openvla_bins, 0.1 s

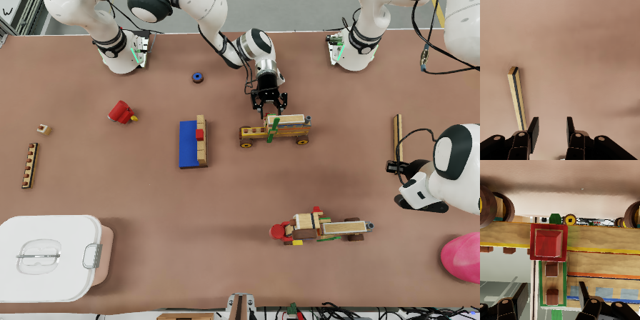R 115 -162 925, 5 94 -34, 100 -3 6, 63. L 500 14 794, 8 -17 98, -99 -11 6, 36. Camera 933, -2 -35 -94

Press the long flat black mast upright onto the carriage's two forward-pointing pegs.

128 128 128 128 128 128 182 136 131 132 128 129 129 102
